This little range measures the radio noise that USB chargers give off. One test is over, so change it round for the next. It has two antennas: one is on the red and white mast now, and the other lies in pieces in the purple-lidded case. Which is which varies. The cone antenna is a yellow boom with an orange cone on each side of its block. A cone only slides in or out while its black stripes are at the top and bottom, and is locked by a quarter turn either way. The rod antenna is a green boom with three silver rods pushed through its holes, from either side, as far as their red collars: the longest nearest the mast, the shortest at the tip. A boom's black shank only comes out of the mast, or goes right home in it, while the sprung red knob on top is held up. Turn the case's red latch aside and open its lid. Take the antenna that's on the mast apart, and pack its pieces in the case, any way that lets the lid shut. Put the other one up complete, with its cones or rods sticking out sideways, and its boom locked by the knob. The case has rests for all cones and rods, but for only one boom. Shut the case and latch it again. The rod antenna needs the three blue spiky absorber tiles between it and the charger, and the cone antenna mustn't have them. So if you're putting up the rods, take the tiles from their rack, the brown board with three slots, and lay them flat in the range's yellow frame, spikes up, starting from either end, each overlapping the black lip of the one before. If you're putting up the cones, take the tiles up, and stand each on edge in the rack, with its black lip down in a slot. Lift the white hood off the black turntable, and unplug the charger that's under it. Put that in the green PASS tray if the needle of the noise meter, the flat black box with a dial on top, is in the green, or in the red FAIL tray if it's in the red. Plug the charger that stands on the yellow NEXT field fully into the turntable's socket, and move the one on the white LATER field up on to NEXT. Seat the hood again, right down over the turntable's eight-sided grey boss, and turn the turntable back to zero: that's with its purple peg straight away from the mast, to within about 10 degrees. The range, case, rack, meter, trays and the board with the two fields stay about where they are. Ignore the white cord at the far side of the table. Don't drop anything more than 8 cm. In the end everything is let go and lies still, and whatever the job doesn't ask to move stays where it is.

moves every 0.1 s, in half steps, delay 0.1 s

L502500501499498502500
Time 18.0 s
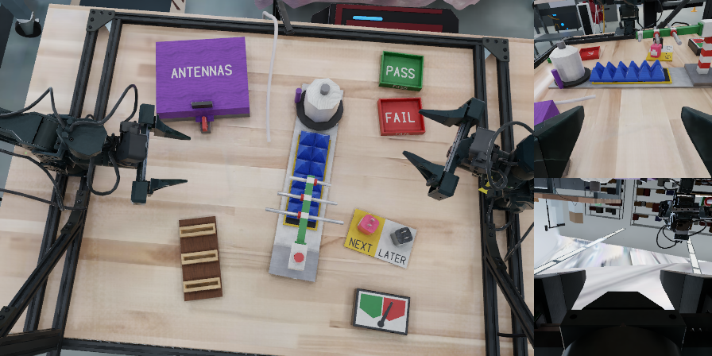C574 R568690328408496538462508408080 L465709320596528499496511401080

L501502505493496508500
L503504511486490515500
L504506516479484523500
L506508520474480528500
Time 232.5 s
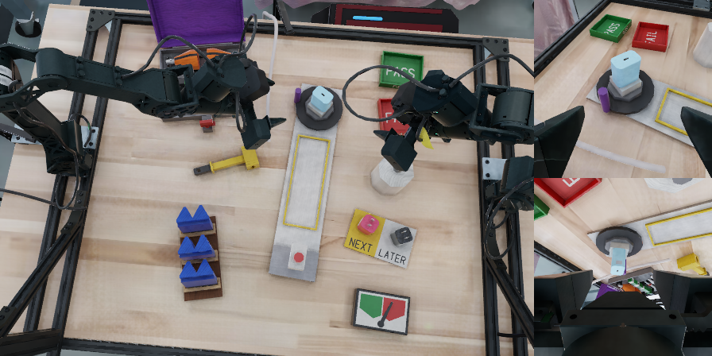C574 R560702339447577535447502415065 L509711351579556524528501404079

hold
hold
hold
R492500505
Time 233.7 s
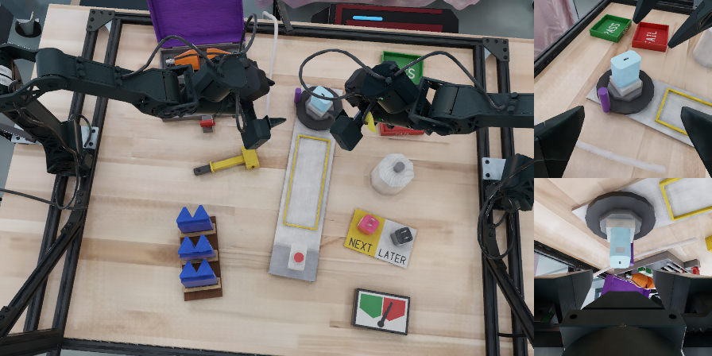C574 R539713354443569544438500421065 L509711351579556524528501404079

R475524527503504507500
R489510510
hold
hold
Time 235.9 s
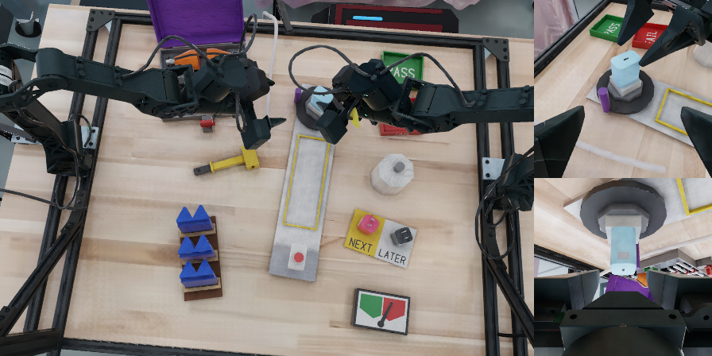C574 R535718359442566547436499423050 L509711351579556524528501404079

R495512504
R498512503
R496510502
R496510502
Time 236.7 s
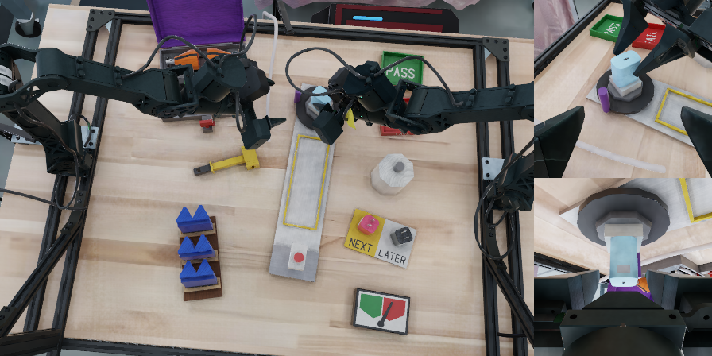C574 R534722360442566547436498423050 L509711351579556524528501404079

R496510502
R496510502
R498510503
R496510502
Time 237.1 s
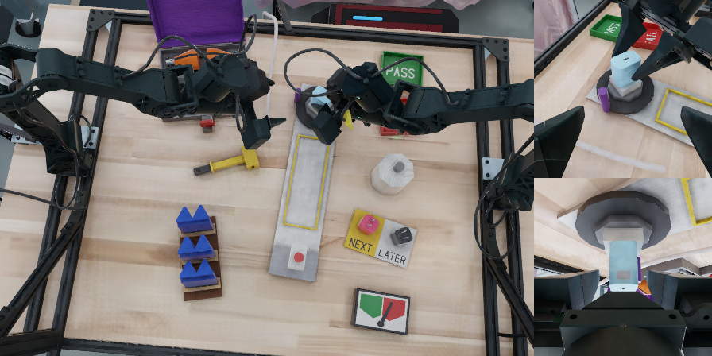C574 R533724360442566547436498423050 L509711351579556524528501404079

R497508501
R499504502500500500492
R500502500500500500492
R500500500500500500484
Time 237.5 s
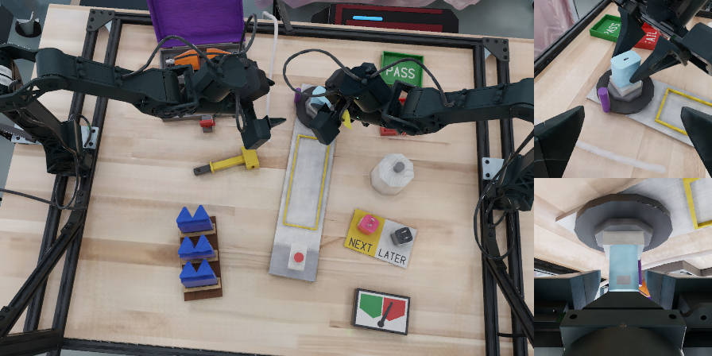C574 R533725361442566547436498423046 L509711351579556524528501404079

R500500500500500500484
R498500499500500500484
R500500500500500500484
R500500500500500500484
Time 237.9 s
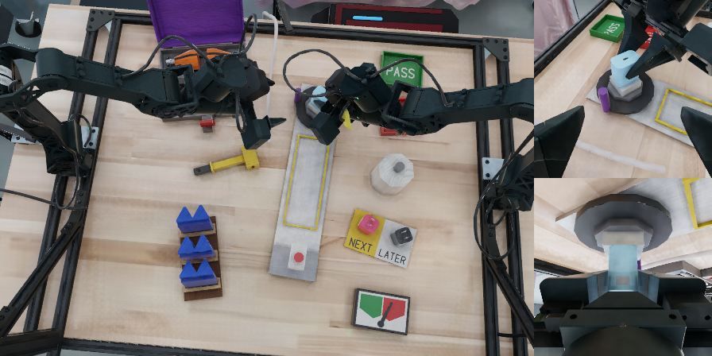C574 R533725361442566547436498423028 L509711351579556524528501404079

R500500500500500500492
R498500499500500500492
R500500500500500500492
hold
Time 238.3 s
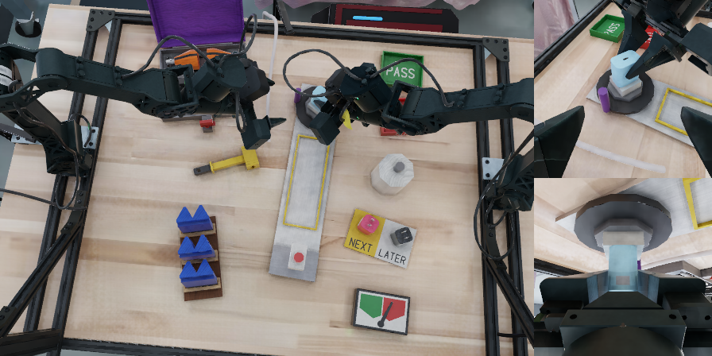C574 R533725361442566547436498423028 L509711351579556524528501404079

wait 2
R500492500
R500484500
R500478500
R500478500
R500458500
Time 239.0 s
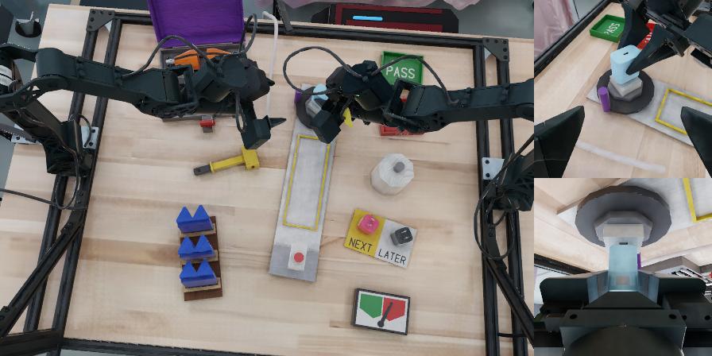C574 R533723361442566547436498423028 L509711351579556524528501404079

R500438500
R500454500
R500486500
hold
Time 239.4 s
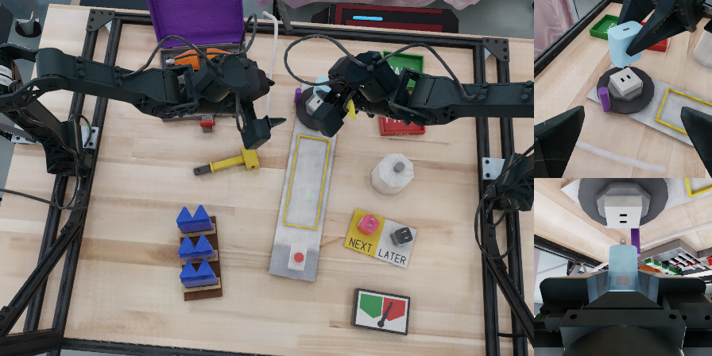C574 R533714361442566547436498423028 L509711351579556524528501404079

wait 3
R500460500
R500420500
R500396500
R501398498
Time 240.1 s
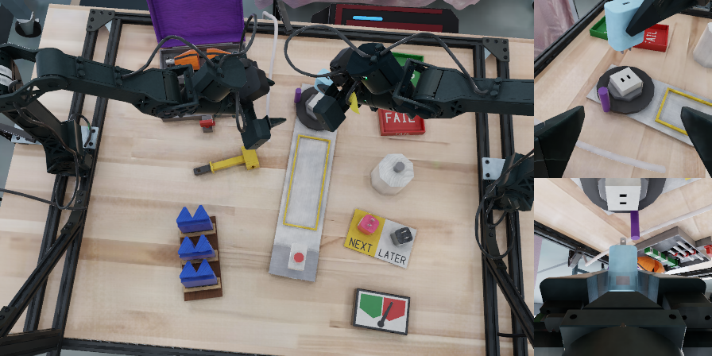C574 R533705361442566547436498423028 L509711351579556524528501404079

R503398499
R503398499
R501438498
R501478498
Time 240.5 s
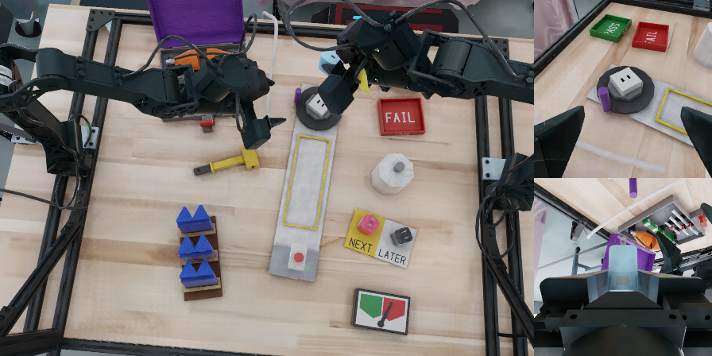C574 R533685361442566547436498423028 L509711351579556524528501404079

hold
hold
hold
R504512505496502495490
R518542513485506486490
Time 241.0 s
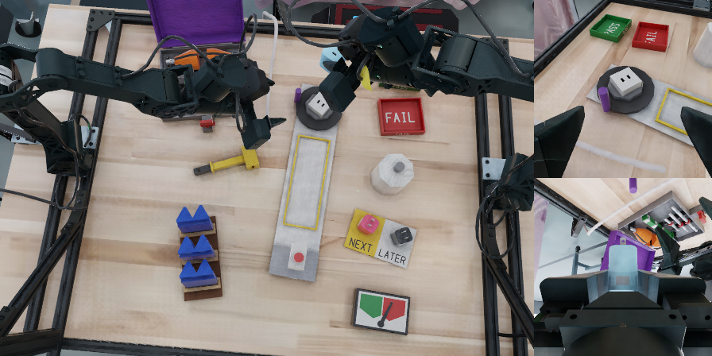C574 R533685361442567547436498423028 L509711351579556524528501404079

R539580524471512475490
R563610527453520465490
R588628520440528459490
R607628508430538458490
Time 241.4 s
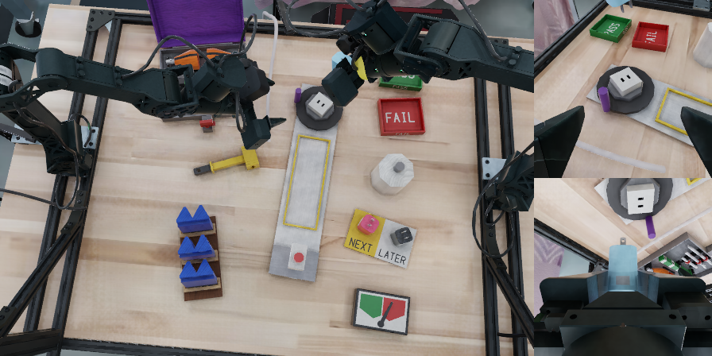C574 R543702365461586534428494431028 L509711351579556524528501404079

R618616494423544458490
R618594478419550460490
R609566466421552464490
R594542461426552467490
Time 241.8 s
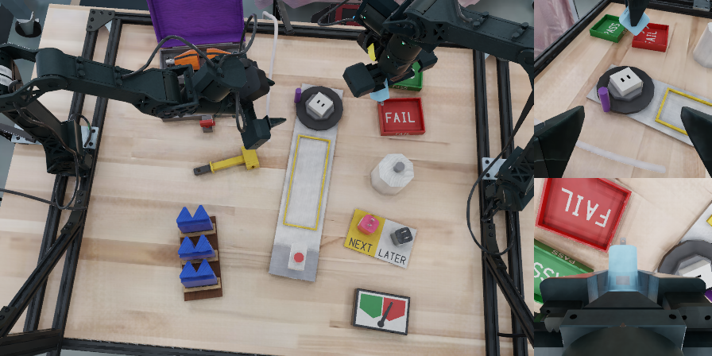C574 R567723361492599490408489463028 L509711351579556524528501404079

R574522463437546473490
R551508470451536480490
R527500482472522488490
R509500493489510496490
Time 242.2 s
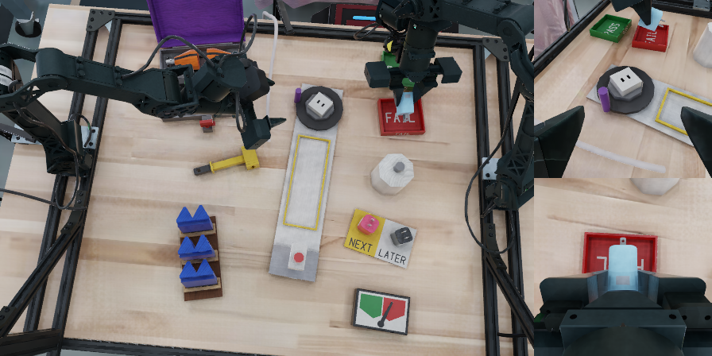C574 R581728354500590455400496493028 L509711351579556524528501404079

hold
hold
hold
hold
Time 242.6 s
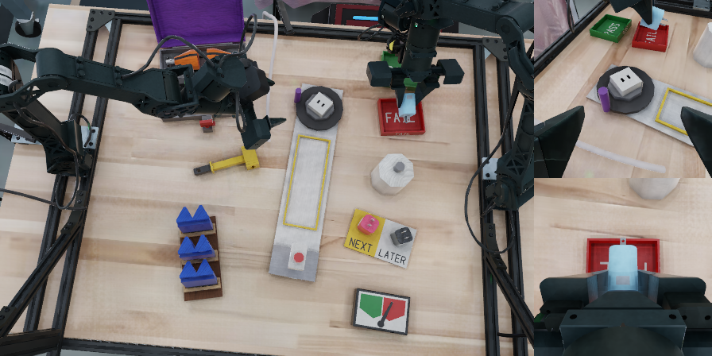C574 R582728353499587451400498497028 L509711351579556524528501404079

R500504500
R500508500
R501512498
R501510498
R501510498
R500510500
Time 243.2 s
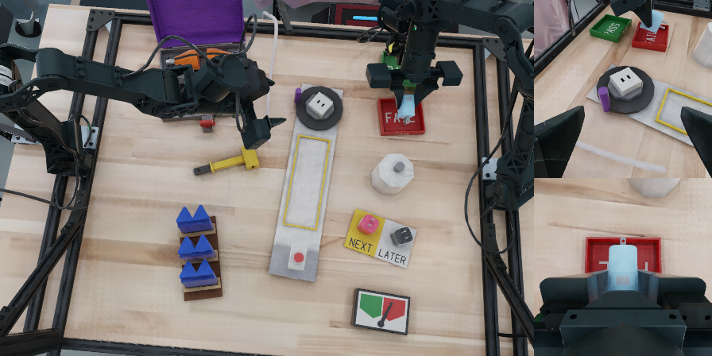C574 R582729353499587451400498497028 L509711351579556524528501404079

R501512498
R501510498
R501510498
R500510500
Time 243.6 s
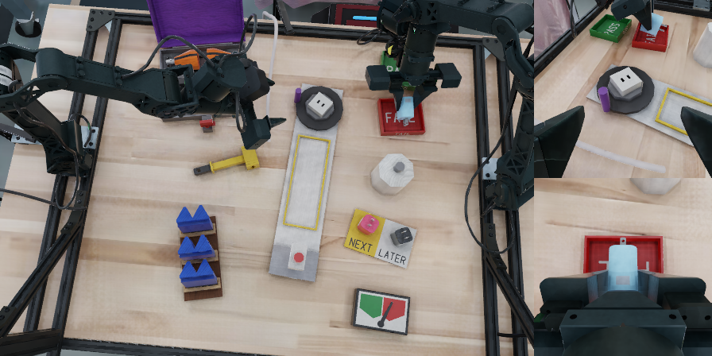C574 R582731353499587451400498497028 L509711351579556524528501404079

R500510500
R501510498498498499490
R501508498
R501504498
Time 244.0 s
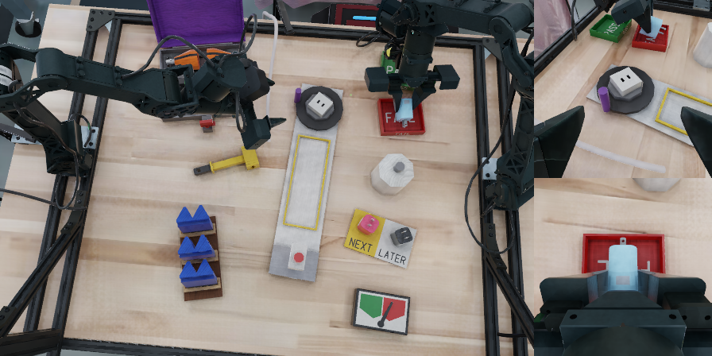C574 R582733353500587451400498497028 L509711351579556524528501404079

hold
hold
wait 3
R500500500500500500514
R500500500500500500512
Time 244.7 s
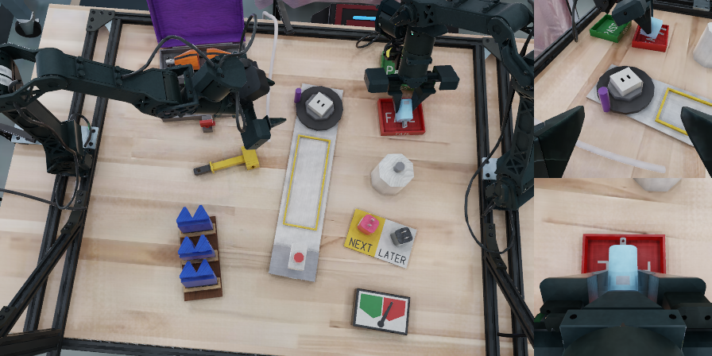C574 R582733352500587450400498497028 L509711351579556524528501404079

R500500500500500500509
hold
hold
hold
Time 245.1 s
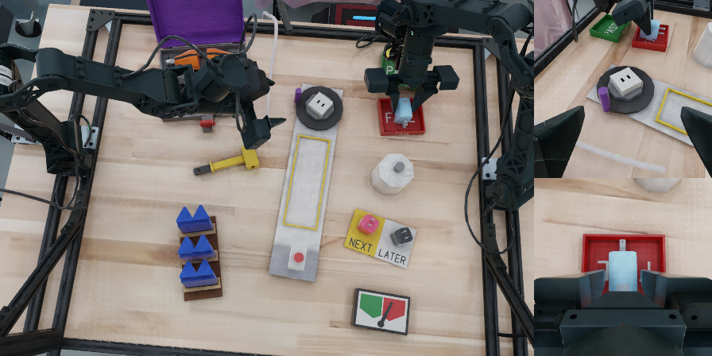C574 R582733352500587450400498497038 L509711351579556524528501404079

R500458500500500500526
R501416498500500500526
R500436500500500500516
R500480500
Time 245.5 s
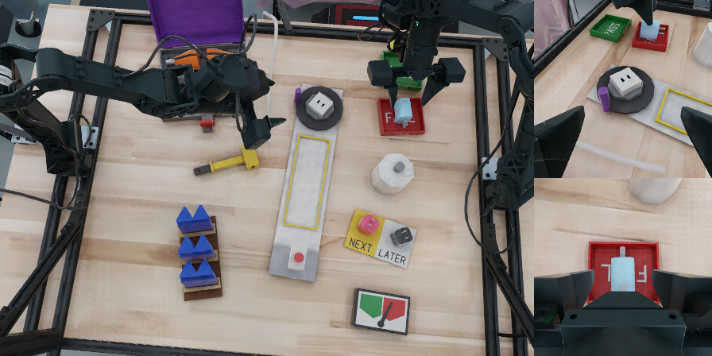C574 R582724352500587450400499497062 L509711351579556524528501404079

hold
hold
hold
hold
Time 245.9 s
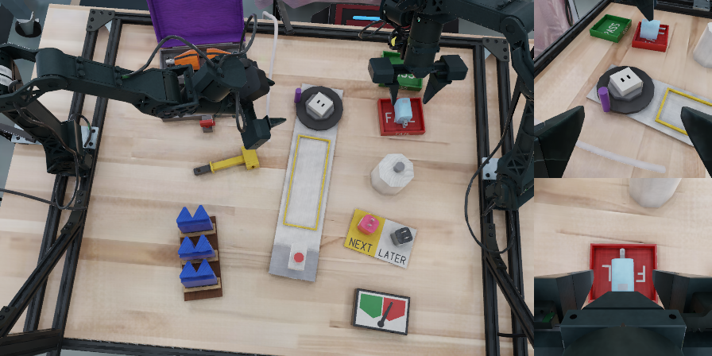C574 R582723353500587450400498497063 L509711351579556524528501404079

R494490494505492503500
R478466475515468514500
R459434447526438527500
R451410422534412537500
R457396401540398543500
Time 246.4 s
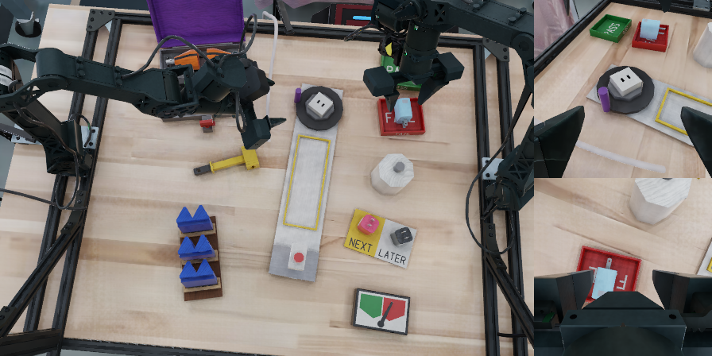C574 R577717348502591459403491476063 L509711351579556524528501404079

R471396394539396544500
R489406398534404541500
R501426417527422533500
R506454448518450520500
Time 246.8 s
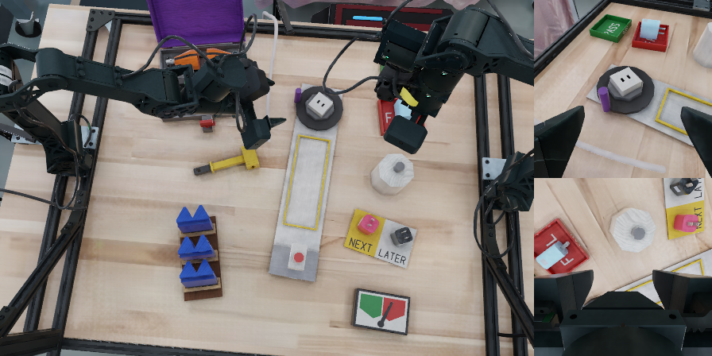C574 R569697330494598482448482417063 L509711351579556524528501404079

R505482480508480510500
R502496497
hold
hold
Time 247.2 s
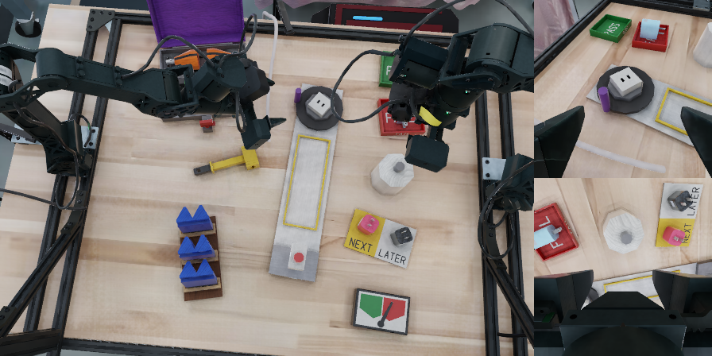C574 R570691323488599488469485406063 L509711351579556524528501404079

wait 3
R493508496500492500500
R478528482504472498500
R458554461508444498500
R448578439511422497500
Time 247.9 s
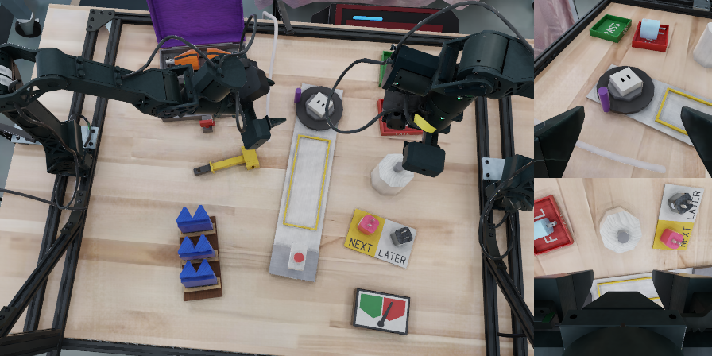C574 R567694321490599488481486403063 L509711351579556524528501404079

R448594420514408497500
R458602407515400498500
R473600402514402499500
R486590407513412498500
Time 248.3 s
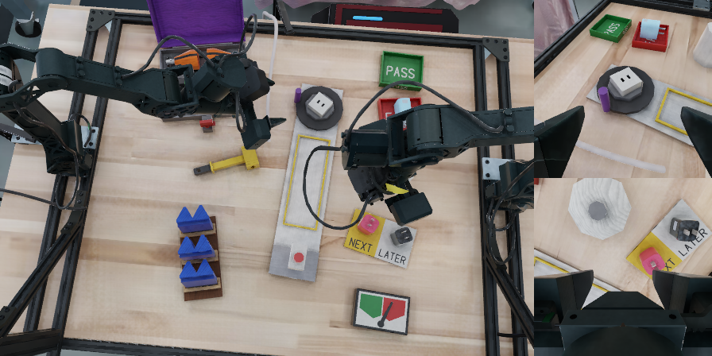C574 R556712304498600493543495410063 L509711351579556524528501404079

R498574426511430497500
R502546454505456499500
R501518482503482499500
R501504498
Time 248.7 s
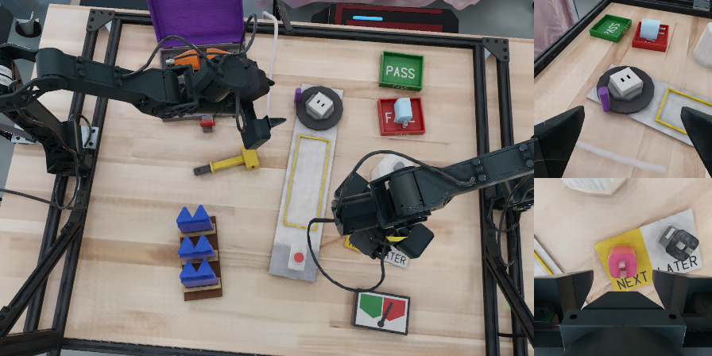C574 R555725291501600499577499436063 L509711351579556524528501404079

R500500500
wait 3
R500502500500500500495
R500502500500500500495
R502510501498500499490
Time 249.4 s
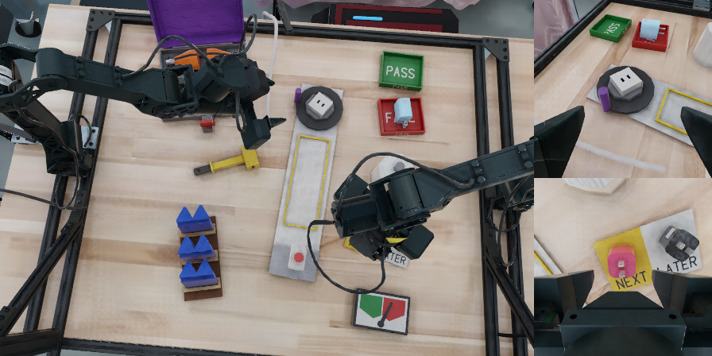C574 R555725291501600499577499436061 L509711351579556524528501404079

R502516501498500499492
R502518501500500500495
R500516500
R498516499
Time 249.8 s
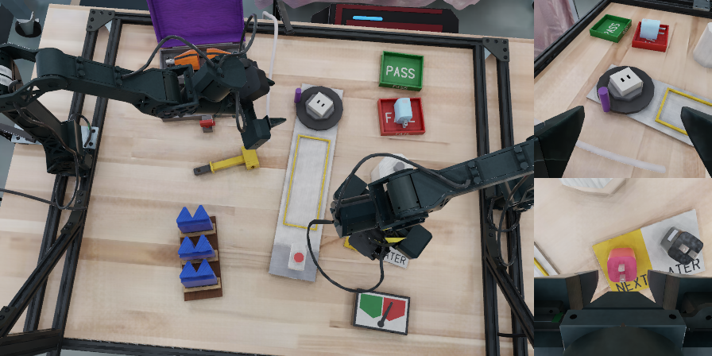C574 R555727291501600499577498436052 L509711351579556524528501404079

R500514500
R502512501
R502512501
R502512501
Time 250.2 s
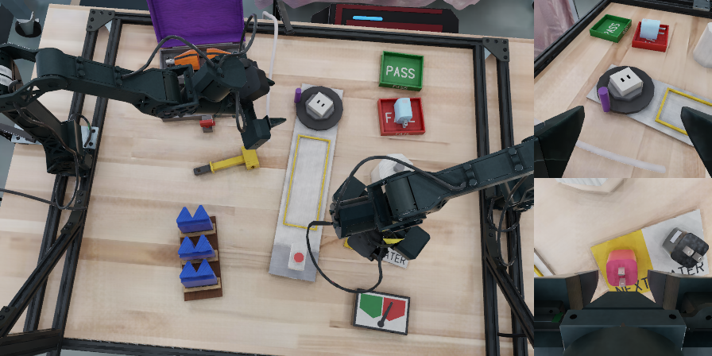C574 R555730291501600499577499436052 L509711351579556524528501404079

R501510498
R501510498
R500510500
R500510500
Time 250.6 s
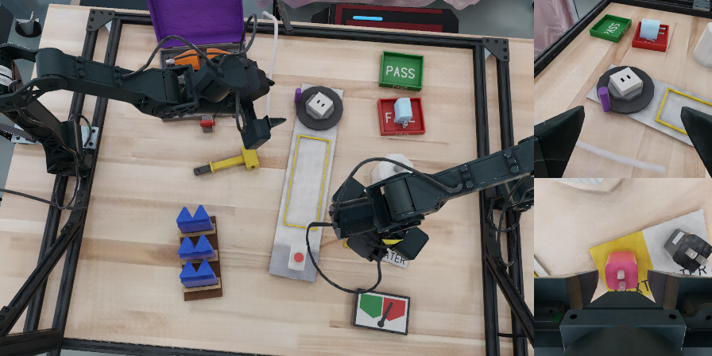C574 R555732291501600499577499436052 L509711351579556524528501404079

R502510501
R502512501
R502512501
R500510500
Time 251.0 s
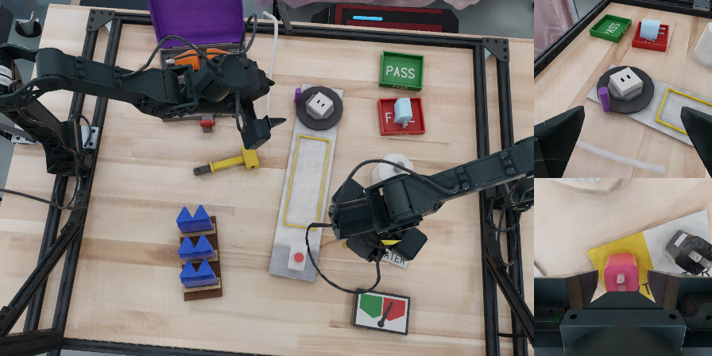C574 R555734291501600499577499436052 L509711351579556524528501404079

R500506500500500500495
R500502500500500500495
R500500500501500498490
R500500500501500498490
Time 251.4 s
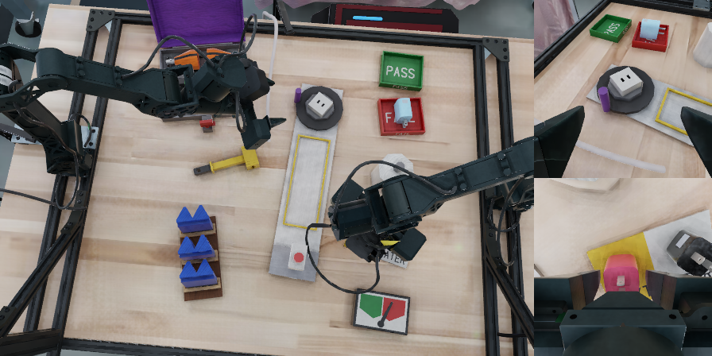C574 R555735291501600499577499436047 L509711351579556524528501404079

R502500501500500500490
R502502501500500500490
R502502501500500500490
R500500500500500500490
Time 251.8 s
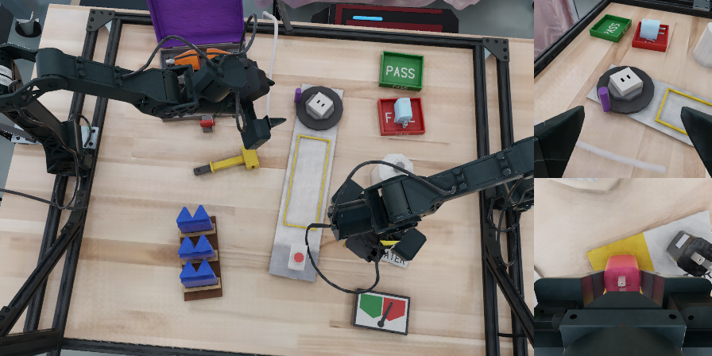C574 R555735291501600499577498436034 L509711351579556524528501404079

R500500500500500500490
R500500500500500500495
R500500500500500500495
R500500500500500500495
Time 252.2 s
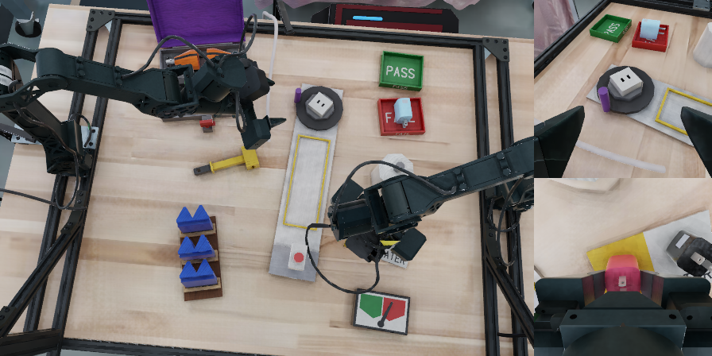C574 R555735291501600499577498436033 L509711351579556524528501404079

R500500500500500500505
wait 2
L502500501
L507496500499496495500
L514490499495490490500
L520484498493484484500
L524478498489478479500
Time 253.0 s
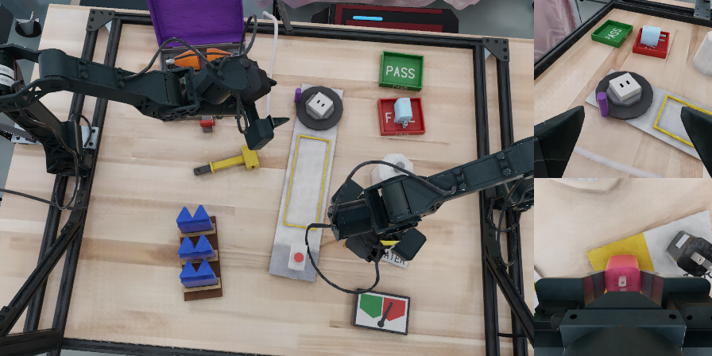C574 R555735291501600499577498436033 L510710351580554525531499405079

L528472496486474473500
L530468493482472468500
L531464491479470464500
L529460487475470459500
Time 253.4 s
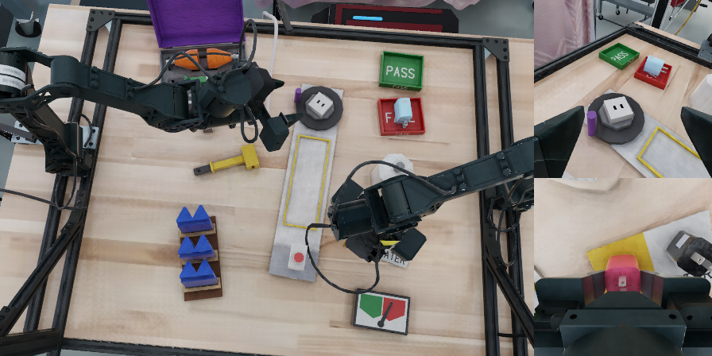C574 R555735291501600499577498436033 L516705350584541537547482414079

L526456483471470452500
L521454480466470447500
L514454476461470444500
L508456472459470440500
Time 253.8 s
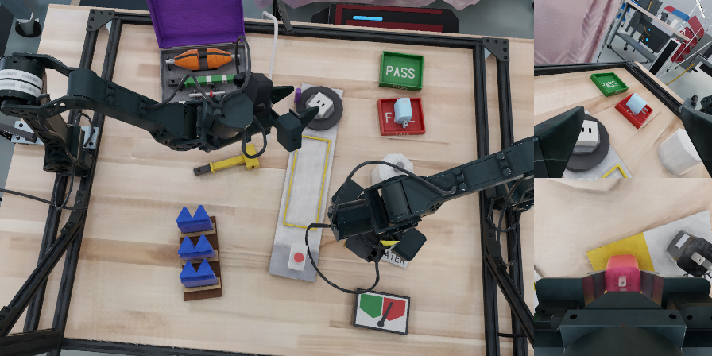C574 R555735291501600499577498436033 L521697346584522549552449432079

L501460471456472438500
L495464469452476436500
L487470467450480435500
L482476468450480435500
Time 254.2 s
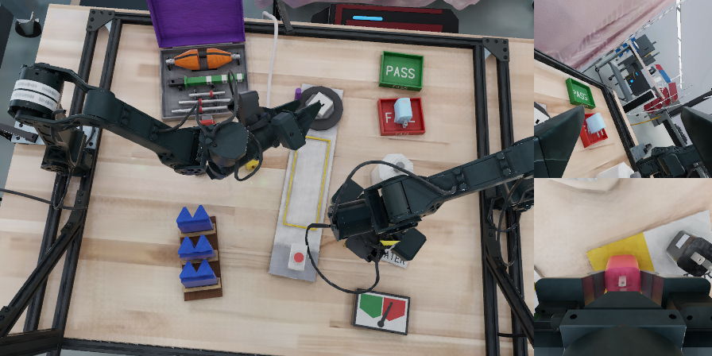C574 R555735291501600499577498436033 L522690339579503561533413462079

L476482469451482438500
L474488470452484441500
L471494471453486442500
L470500473456488445500
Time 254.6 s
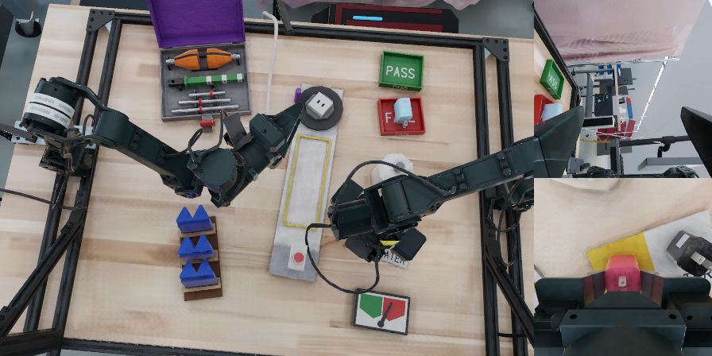C574 R555735291501600499577498436033 L518686333569494572495400496079

L471502475460490450500
L474506477463492457500
L476508481468494464500
L482508484474494470500
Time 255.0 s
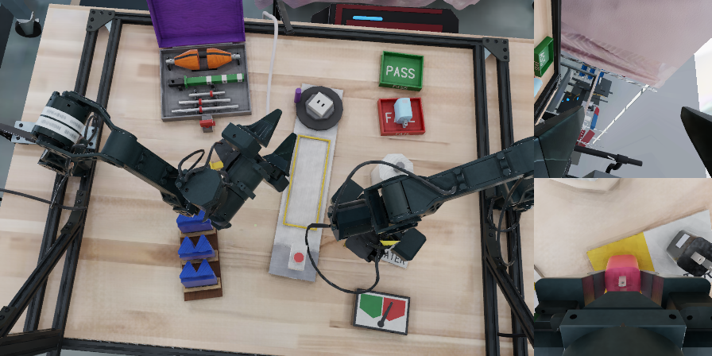C574 R555735291501600499577498436033 L512686327561492579463410521079

L486508489480496479500
L492504493488498488500
L497502498496498495500
hold
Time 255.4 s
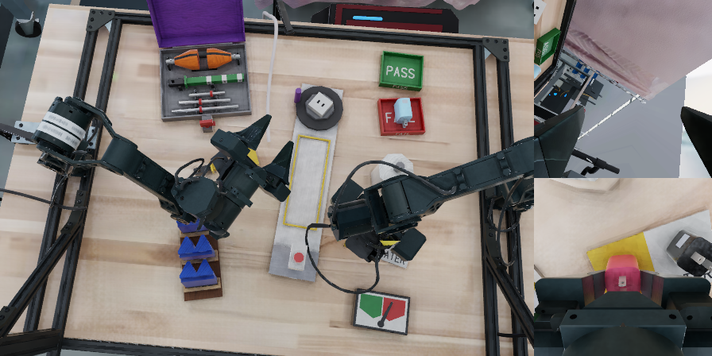C574 R555735291501600499577498436033 L510688325559494581451418530079

hold
hold
hold
R502470501
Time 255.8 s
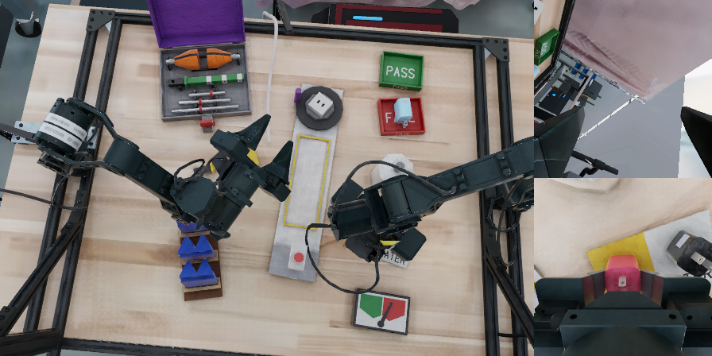C574 R555735291501600499577498436033 L510687325558494581450418529079

R502440501
R500454500
R501486498
hold
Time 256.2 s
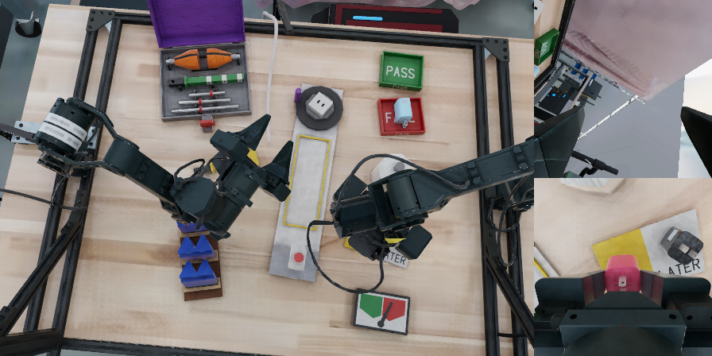C574 R555728291501600499577498436033 L510687325558494581450418529079

hold
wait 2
R495498501496504502500
R479490504486518508500
R458480507469534516500
